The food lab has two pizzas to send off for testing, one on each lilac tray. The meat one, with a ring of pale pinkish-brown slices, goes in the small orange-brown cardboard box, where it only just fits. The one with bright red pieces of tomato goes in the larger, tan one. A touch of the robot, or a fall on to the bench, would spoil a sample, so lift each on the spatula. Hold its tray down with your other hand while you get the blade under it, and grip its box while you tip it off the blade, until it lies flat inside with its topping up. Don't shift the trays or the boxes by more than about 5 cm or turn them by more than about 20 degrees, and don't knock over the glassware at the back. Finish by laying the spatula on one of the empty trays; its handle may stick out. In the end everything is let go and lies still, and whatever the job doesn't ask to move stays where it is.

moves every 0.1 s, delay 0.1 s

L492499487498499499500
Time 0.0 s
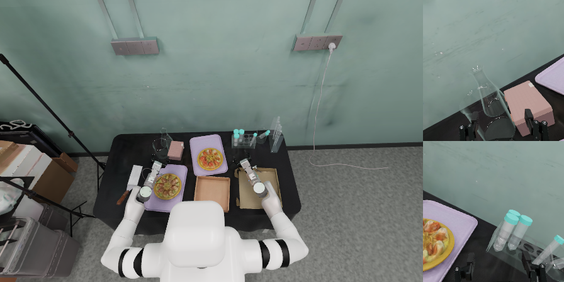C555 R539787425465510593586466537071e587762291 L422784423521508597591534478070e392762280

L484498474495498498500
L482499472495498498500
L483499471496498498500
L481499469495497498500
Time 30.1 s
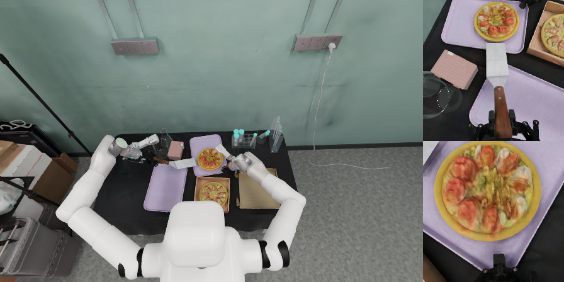C555 R515813414466587535572500570000e584733331 L423767402552583523539501408022e375697311

R499508499 L505513502
R500508498 L505510502
R500506498 L507508503
R501505497 L509507504
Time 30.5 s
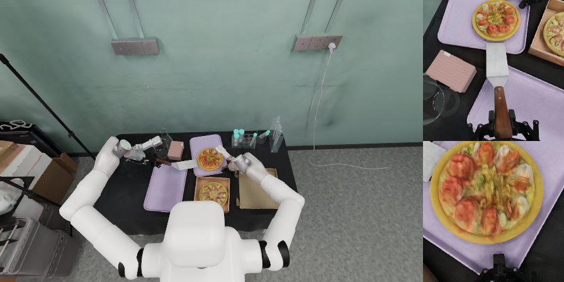C555 R515814415465587535572500570000e583734331 L425771403552583523539501408022e376698313

R502505496 L507512503501500496490
R502505496 L503518501502500492490
R502505496 L501525500503499491490
R502505496 L502526502504499490490
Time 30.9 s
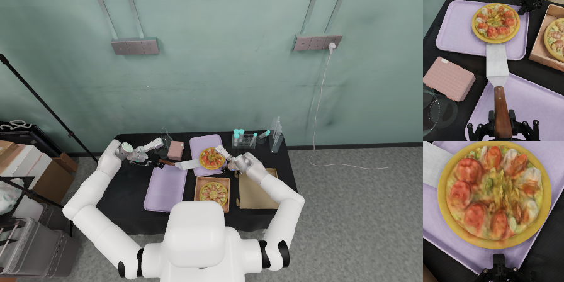C555 R514814415465587536572500570000e583734331 L428777405559577526539501408022e377703314

R501505496 L508524503503500491490
R502505496 L512522504502499493490
R502505496 L518517506501500494490
R501505496 L519514506501500495490
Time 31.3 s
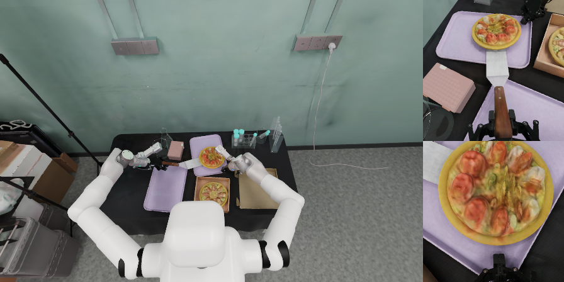C555 R514814415465587536572500570000e583734331 L432784407566569529539501408022e378709315

R502505496 L520511508501500496490
R502505496 L521509507501500497490
R501505496 L522507509
R502505496 L523505509
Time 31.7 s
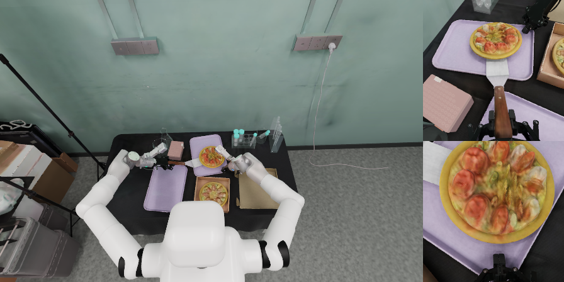C555 R514814415465587536572500570000e583734331 L441788410570565531539501408022e382713319

R502505496 L524503509
R502505496 L525502509
R502505496 L513500504500500497490
R502505496 L501498500501500495490e498509496
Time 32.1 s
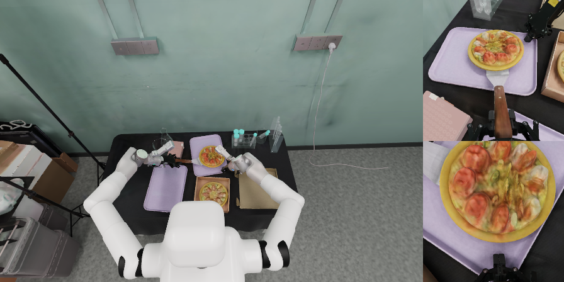C555 R514814415465587536572500570000e584734331 L451788414571563531539501408022e386715322

R507492492 L493495499502499495490
R512478487499501499500 L494490499502499495490
R512472491 L497490498502500495490
R516467489501503501514 L498480499501501496490
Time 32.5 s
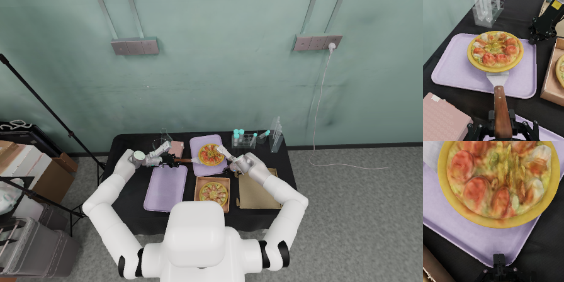C555 R517810411467588534572500569000e588732328 L449786414574558533540501408022e384716321

R524462483501506500506 L498471499
R530473480502507500505 L499472501
R530486479502507501500 L501480501
R530495478500507500500 L501488500
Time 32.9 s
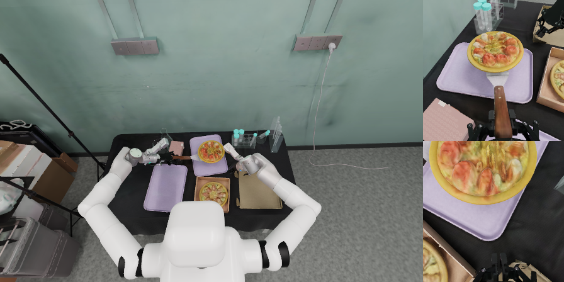C555 R527797405469587539578499563005e598729321 L448778413576557533539500408022e382713319

R530497478500508500505e523488475 L501492500
R530499478501509500505e523485474 L500495500
R532500478501508499500 L500497500
R531500478500508500506 L500498500
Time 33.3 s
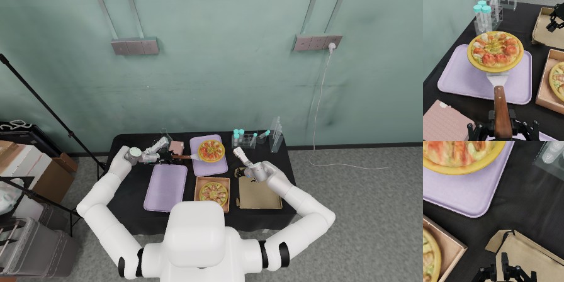C555 R540796397474586545586499551009e608724309 L448776413576557532539500408022e382712319

R532500478500508501506 L500498500
R531500478501508500500 L501498500
R532501478501509499506
R531501477500509500505
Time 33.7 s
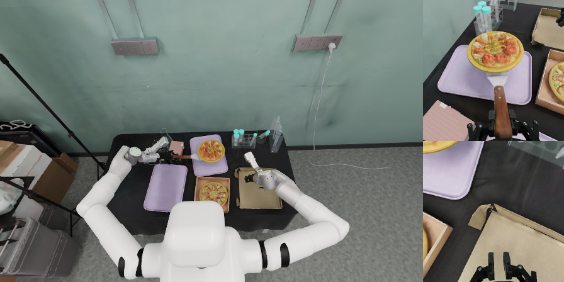C555 R552795389479585549592499540016e615718298 L448775413576556532539500408022e382712319

R531500478500508500500
R531499478500508500506
R531500477500509500506
R531501477500509500500
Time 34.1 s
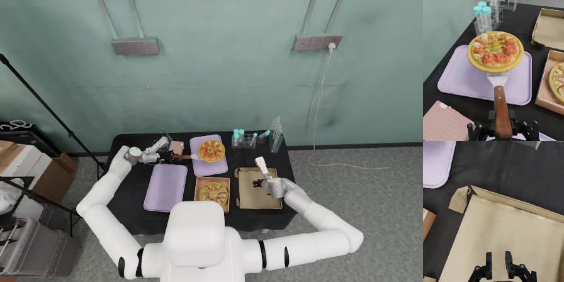C555 R563795383484584552595500530021e618711289 L448775413576556532539500408022e382712319

R531501476500508500506
R532501476500508500505
R531501476500509500500
R530502477500509500505
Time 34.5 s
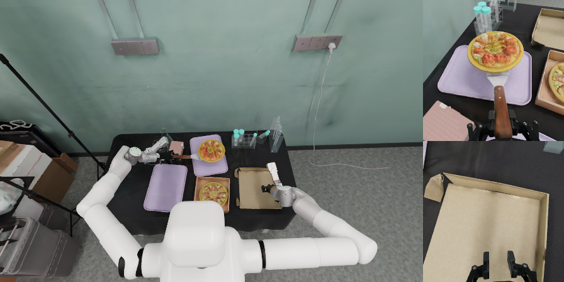C555 R577794374491583556599500516028e620701279 L448775413576556532539500408022e382712319

R529503477500508500500
R527503479500507500500
R518503484499505500500
R513505488499504500500
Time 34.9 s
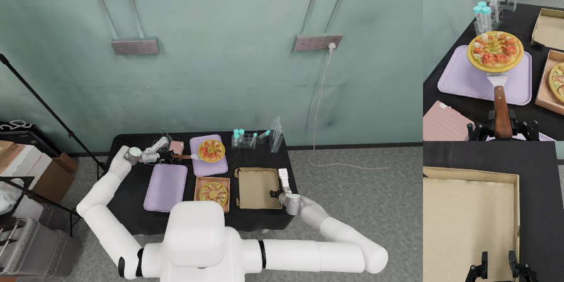C555 R587795367496582557600500507032e620694274 L448775413576556532539500408022e382712319

R510507490500503500500
R510508490500503500500
R509507491
R508505493500502500500
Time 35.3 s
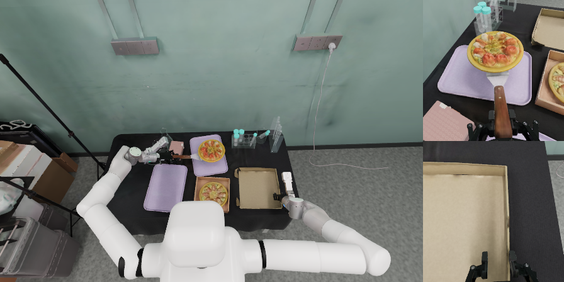C555 R591797364499582557600500502032e619692272 L448775413576556532539500408022e382712319

R507504494
R506504494499502500500
R506504494
R507504495500502500500
